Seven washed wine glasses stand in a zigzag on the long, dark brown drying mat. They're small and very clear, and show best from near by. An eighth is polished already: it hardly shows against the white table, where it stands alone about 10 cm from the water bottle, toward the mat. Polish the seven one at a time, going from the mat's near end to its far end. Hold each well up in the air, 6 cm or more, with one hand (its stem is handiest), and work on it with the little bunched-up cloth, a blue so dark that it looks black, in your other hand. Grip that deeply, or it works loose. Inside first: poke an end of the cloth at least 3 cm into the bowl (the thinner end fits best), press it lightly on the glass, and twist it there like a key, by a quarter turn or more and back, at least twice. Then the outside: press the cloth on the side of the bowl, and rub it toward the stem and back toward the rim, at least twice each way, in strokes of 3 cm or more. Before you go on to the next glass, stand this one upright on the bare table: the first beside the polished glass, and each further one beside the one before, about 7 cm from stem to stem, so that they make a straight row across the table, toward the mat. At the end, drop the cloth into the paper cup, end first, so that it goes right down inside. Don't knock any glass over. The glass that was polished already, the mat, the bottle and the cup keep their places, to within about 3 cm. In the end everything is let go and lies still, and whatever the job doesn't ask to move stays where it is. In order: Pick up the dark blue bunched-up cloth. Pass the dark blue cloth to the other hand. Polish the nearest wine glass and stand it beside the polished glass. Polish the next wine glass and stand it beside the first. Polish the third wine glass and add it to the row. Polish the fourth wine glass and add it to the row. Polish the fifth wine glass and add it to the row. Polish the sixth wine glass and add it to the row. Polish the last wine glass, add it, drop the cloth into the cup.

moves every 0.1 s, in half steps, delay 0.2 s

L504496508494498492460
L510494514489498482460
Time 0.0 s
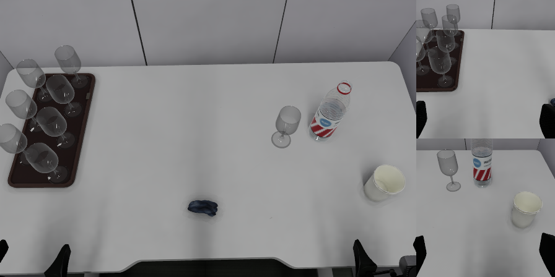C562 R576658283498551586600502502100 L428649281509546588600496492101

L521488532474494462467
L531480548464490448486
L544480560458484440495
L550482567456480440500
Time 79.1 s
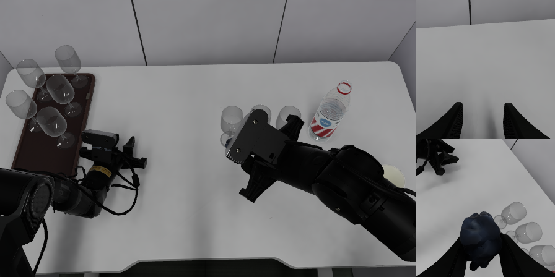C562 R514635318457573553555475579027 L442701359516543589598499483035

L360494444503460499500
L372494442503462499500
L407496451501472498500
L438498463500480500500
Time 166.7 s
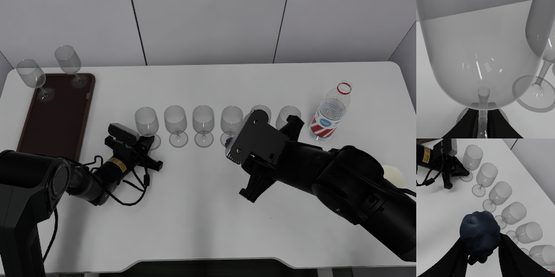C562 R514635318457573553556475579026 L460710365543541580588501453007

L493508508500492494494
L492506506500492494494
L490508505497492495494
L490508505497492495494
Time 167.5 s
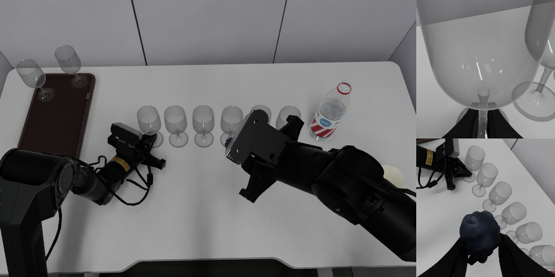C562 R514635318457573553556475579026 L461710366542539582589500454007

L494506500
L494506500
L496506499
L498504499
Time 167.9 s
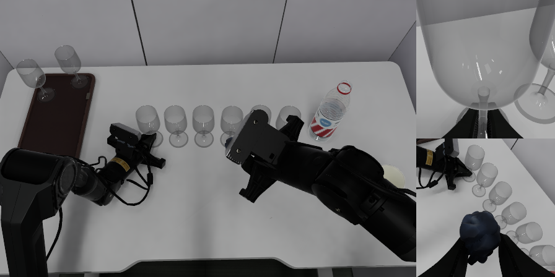C562 R514635318457573553556475579026 L461710367542538582589499455007

L498504499
L498504499
L498504499
L498504499
L498504499
L498504499
L498504499
L499504497
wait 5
L499502497498500499530
L498502499498500499530
L500498500501500498521
L505480504506500496500
L507478504508500496500
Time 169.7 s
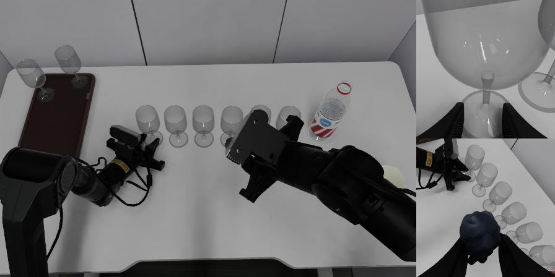C562 R514635318457573553556475579026 L460714366540542581590499456035

L507480504508500496500
L504480506505500497500
L503482505505500497500
L503484503
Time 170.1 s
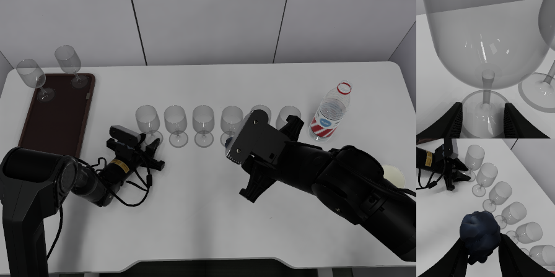C562 R514635318457573553556475579026 L460713366540542581590498456036

L499484496
L495484490
L485480468
L478474451
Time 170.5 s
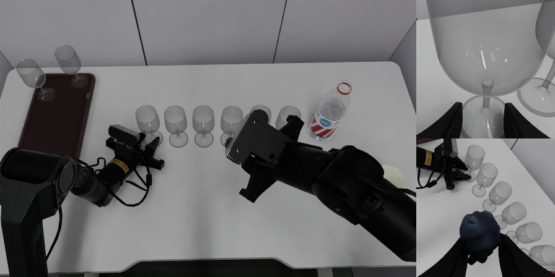C562 R514635318457573553556475579026 L460711365541540582590498456036

L461464433
L451456425502498501500
L424460475501484503500
L403466528501470503500
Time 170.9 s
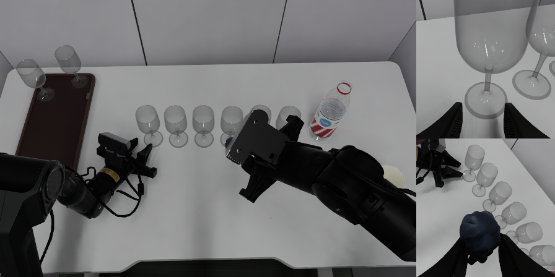C562 R514635318457573553556475579026 L453706355539540583591497459036

L382472565501460503500
L368480577499454502500
L360482575497452501500
L358482570496454501500
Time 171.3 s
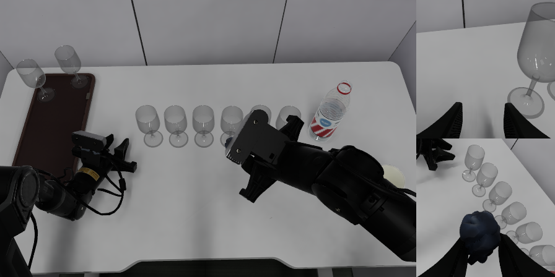C562 R514635318457573553556475579025 L436700362522539589597498477036

L353482560496454501500
L351482553496454501500
L352484543496456499500
L354490537496460501500
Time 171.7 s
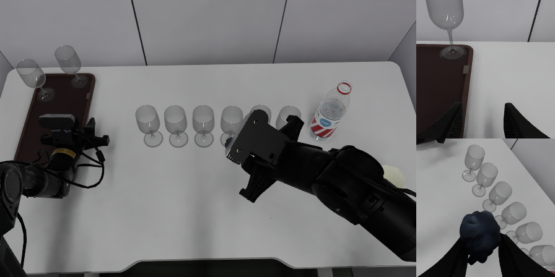C562 R514635318457573553556475579025 L412697373497539592600498504036

L376504538496468501500
L397516540494474500500
L436524536494486500500
L465526531494494500500
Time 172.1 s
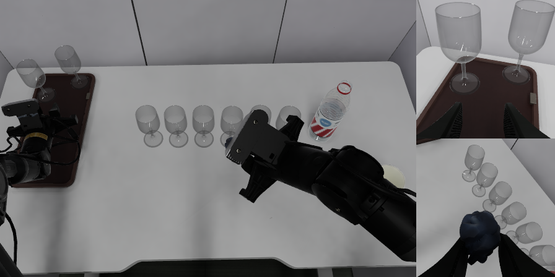C562 R514635318457573553556475579025 L390695379478539590597498524036

L488522519
L494518511
L496512505
L497510503
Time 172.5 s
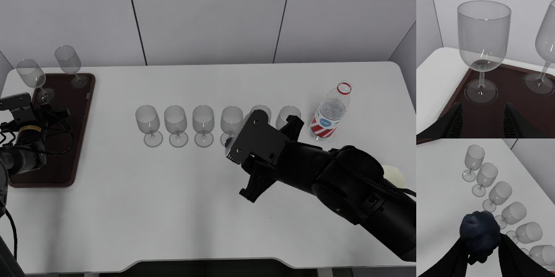C562 R514635318457573553556475579025 L386697383476540589596498527036

L497510503
L497510503
L497508501
L498506499
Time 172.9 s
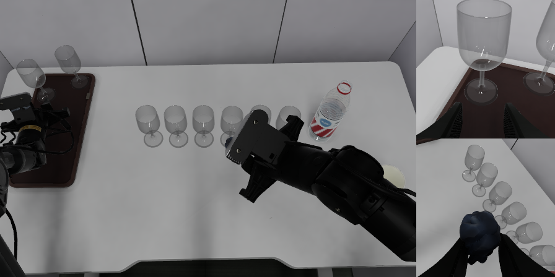C562 R514635318457573553556475579025 L386697383476540588596498527036

hold
hold
hold
hold
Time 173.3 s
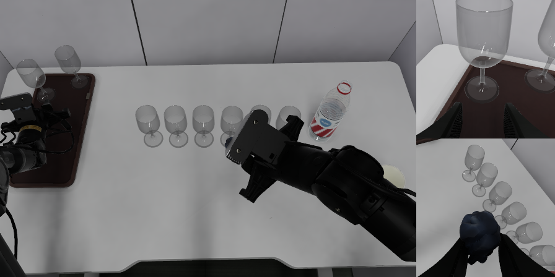C562 R514635318457573553556475579025 L386698383476541588596499527036

L496504511
L493510523
L485522546
L478532562
L479534567
L482532563
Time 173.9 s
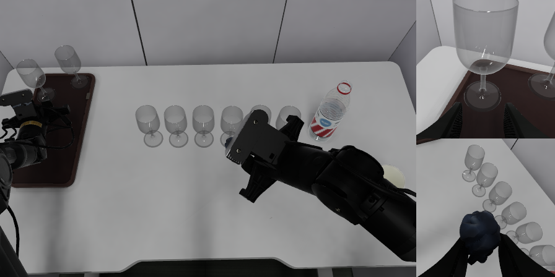C562 R514635318457573553556475579025 L383701390476541588596499527036

L488524549
L492518537
L496510524
L497506516
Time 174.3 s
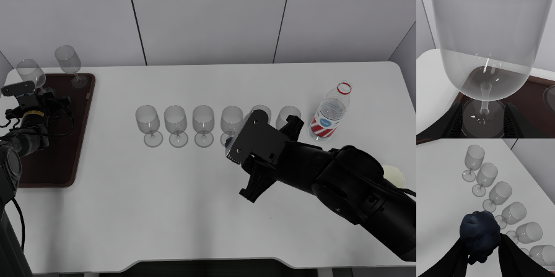C562 R514635318457573553556475579025 L380707399475541588596499528036

L501502509
L503500505
hold
hold
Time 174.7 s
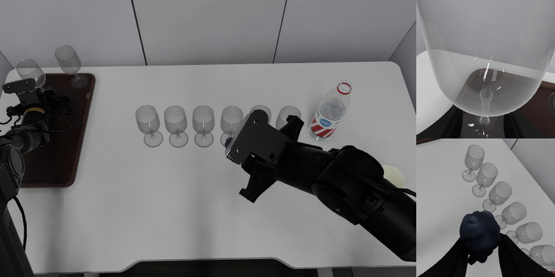C562 R514635318457573553556475579025 L380708401475542588596499528036

hold
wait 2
L502498501499500502464
L502498501500500500464
L502498501500500500480
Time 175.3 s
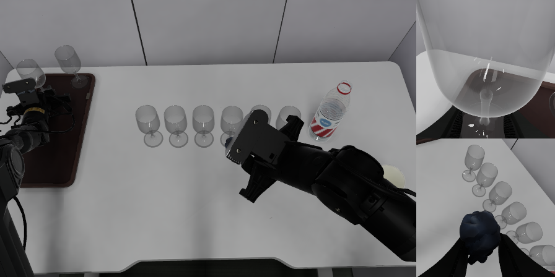C562 R514635318457573553556475579025 L380708401475542588596499528020

L500498500500500500494
L500498500502500501494
L500498500502500501494
L501490498
L501480498
L509450467
L518418438
L531394417501502503494
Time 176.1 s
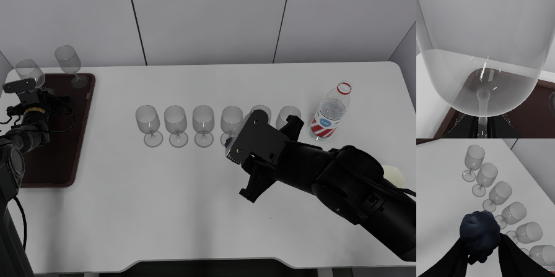C562 R514635318457573553556475579025 L380707399476543587596499527007

L541382410504506506494
L572388427504516514494
L602398445502526520494
L631412471500536527494
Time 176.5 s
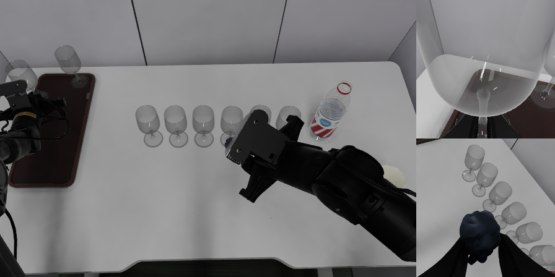C562 R514635318457573553556475579025 L386689385476542587597501526007

L642424483498540531494
L647434488500544534494
L645438486502544534494
L645444480504544535494
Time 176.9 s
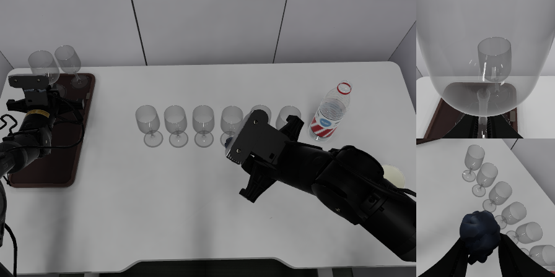C562 R514635318457573553556475579025 L409676382490540591598517503007

L646448476505546535494
L647458468507546538494
L648466459509546537494
R497506501 L646478450511548537494
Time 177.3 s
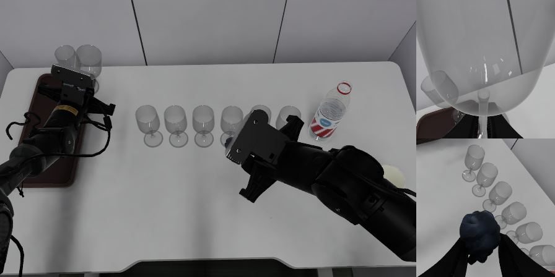C562 R514635318457573553556475579025 L434667379508538592590537477007

R496510505 L644486444512548535494
R491520510 L640494436516550535494
R487530513 L640496432520550536494
R490528511 L636500424524552535494
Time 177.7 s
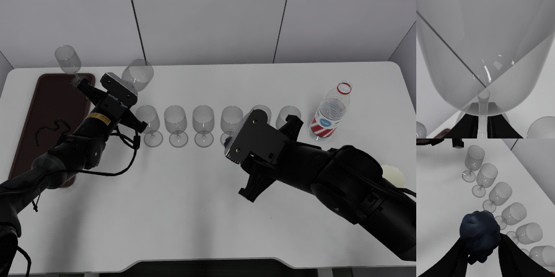C562 R513636319457573553556475579025 L458666371526538589571555456007

R493522510 L633502419527552534494
R498512506 L614502421525546527494
R499508502 L599500427524542523494
R500506500 L568496446520530517494
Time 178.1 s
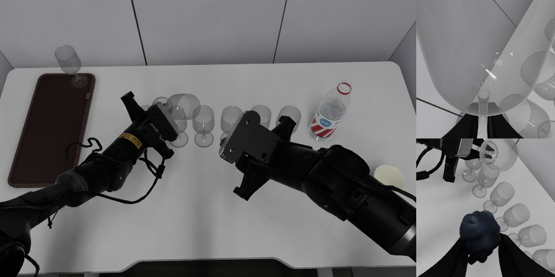C562 R511640321457573553555475579025 L480669358545536582543571445007

R500504500 L548494461516522509494
R500504500 L526492479511512504494
R500504500 L512492489506506500494
R500504500 L506492496
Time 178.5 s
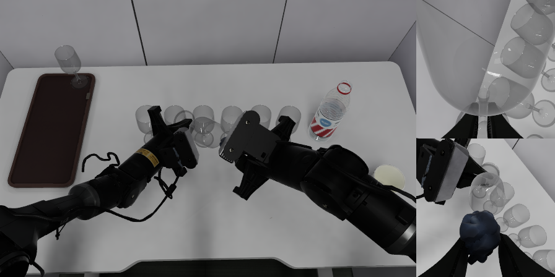C562 R511640321457573553555475579025 L489670351553534578530578445007

L504494495
L504494495
L504494495
L503494497
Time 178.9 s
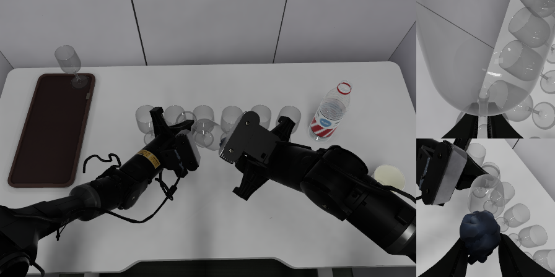C562 R511640321457573553555475579025 L490670351553534577529579446007

L503494497
L503494499
L501496498
hold
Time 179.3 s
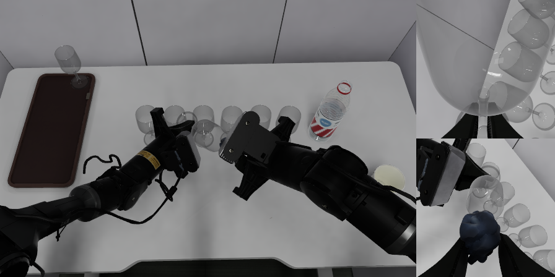C562 R511640321457573553555475579025 L490669350554533577528579446007

hold
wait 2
R493506510
R484510522
R471524537
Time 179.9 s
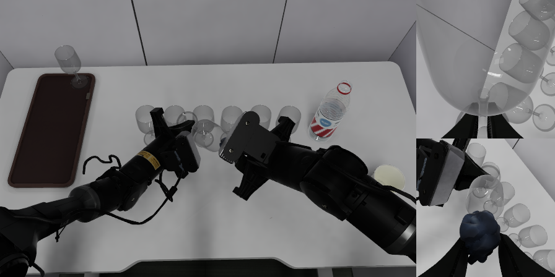C562 R511641321457573553555475579025 L490669350554533577529579446007

R462534547
R467540538
R474544527
R491536510
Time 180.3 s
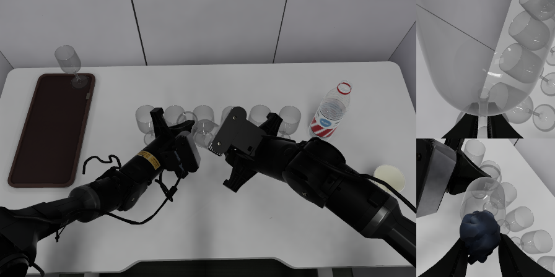C562 R507648327458574552556475579025 L490669350554533577529579446007

R500532500
R503520497
R506512496 L501496504
R508508494 L501494504
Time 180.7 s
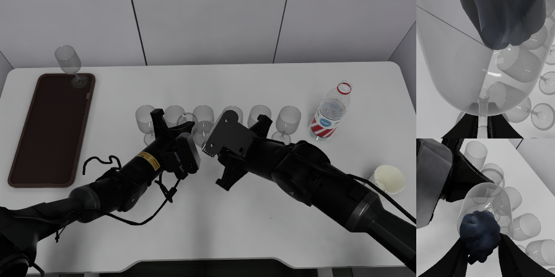C562 R505652329456572554555475580025 L490670349555533577528579446007

R508508494 L501494504
R508508494 L501496504
R508508494 L501496504
R508508494 L501496504
R506508496 L499496504
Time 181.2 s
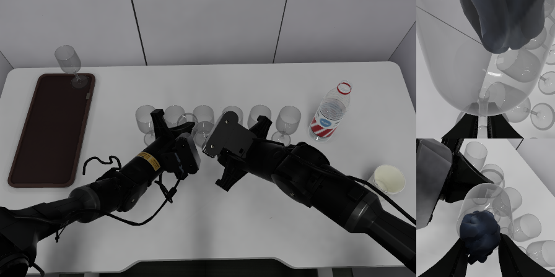C562 R505652329456572554555475579025 L490669349555533577528579446007

R506508496 L499496504
R503508497
R503508497
R503506497
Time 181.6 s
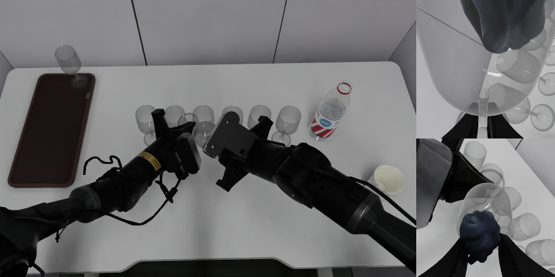C562 R505652329456572554556475579025 L491669349555533577528579446007

R503506497
R501506498
R501504498
R501504498
R501504498
R501504498
R501504498
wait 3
R501502498481528521490
R501502498463556543490
R501504498446584564490
R501506496438600577490
R499506496433606584490
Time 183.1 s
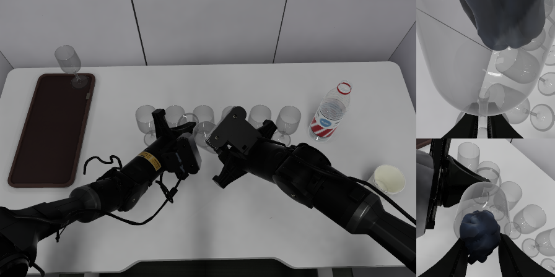C562 R506652329456572554576498564025 L491669349555534576527579446007

R498506493431608585490
R498506493431606585490
R497504495431606585490
R497500497434602580490
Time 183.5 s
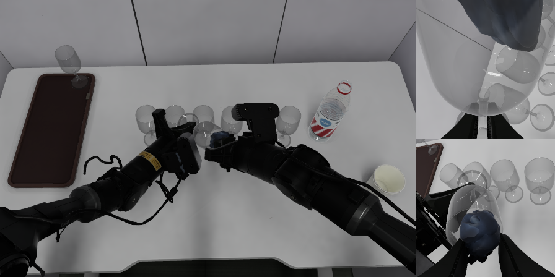C562 R505653328456571554586552502025 L491670349555534576527579445007

R494498498438596575490
R498502499477534526490
R502506501515476480490
R502508501546426441490
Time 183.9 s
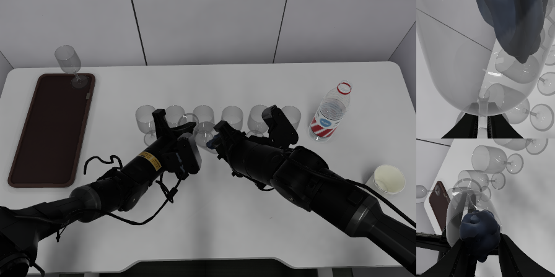C562 R504652327456571555548570447025 L491670349555534576527579445007

R504508501561404423490
R503506503567394416490
R505504504568390413490
R505502504568390413490
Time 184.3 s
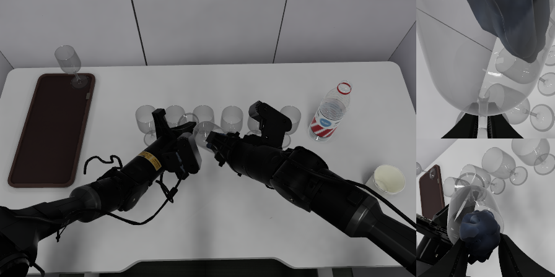C562 R504652327455571554584554498025 L491670349555534576527579445007

R503502503568390413490
R501500503564398420490
R501500503557406426490
R502502501519468473490
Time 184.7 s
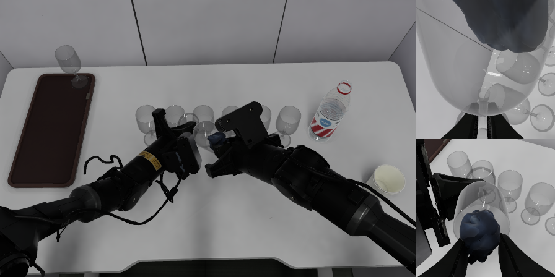C562 R505652328456572554578500563025 L491669349555534577528579445007

R502504501483526520490
R501506498452574558490
R499506497438596575490
R497506495433604584490
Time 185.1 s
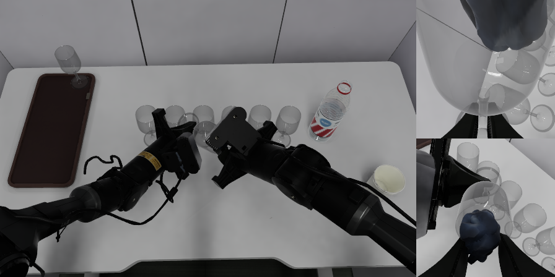C562 R506652328457572554577498564025 L491669349555533577528579446007

R497506495431606585490
R497506495431608585490
R496504494431608585490
R494502498434602580490
